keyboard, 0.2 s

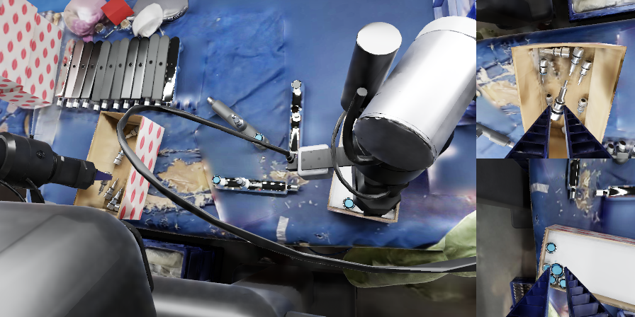R 37 569 73, -21 96 -17, 3 18 98, 22. L -493 609 122, 12 99 -4, -97 12 22, 20. Camera 707, -28 93 22, 96 29 0

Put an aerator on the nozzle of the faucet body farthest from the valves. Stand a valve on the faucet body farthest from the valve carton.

R> a5 r11 w13 x22 L> a2 r18 x20
